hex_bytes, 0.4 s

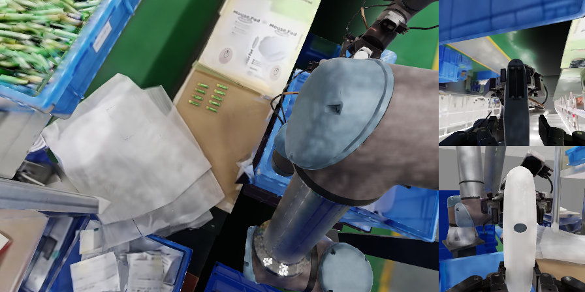R 361 681 407, -65 17 -74, -75 1 66, 33. L 339 611 383, 63 24 74, -76 0 65, 55. Camera 903, -1 96 27, 100 1 0

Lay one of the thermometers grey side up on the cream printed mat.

800800800800800800FED8008088498008008005D8
